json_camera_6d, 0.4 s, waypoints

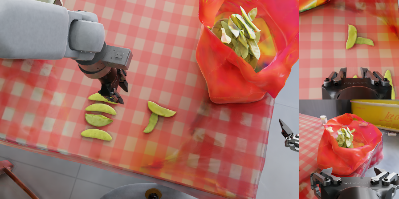R 351 33 868, -22 -60 77, 96 -25 8, 102. L -69 -8 1008, 25 40 88, -28 90 -33, 36. Camera 1021, 0 -27 -96
{"right": {"position": [0.351, 0.033, 0.868], "rotation": [-0.143, -0.759, -0.635, 0.964, -0.251, 0.084], "gripper": 0.102}, "left": {"position": [-0.069, -0.008, 1.008], "rotation": [0.927, 0.159, -0.340, -0.276, 0.902, -0.332], "gripper": 0.036}}

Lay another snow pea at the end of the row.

{"right": {"position": [0.351, 0.033, 0.868], "rotation": [-0.143, -0.759, -0.635, 0.964, -0.251, 0.084], "gripper": 0.102}, "left": {"position": [0.027, 0.016, 1.019], "rotation": [0.906, 0.208, -0.368, -0.366, 0.821, -0.438], "gripper": 0.036}}
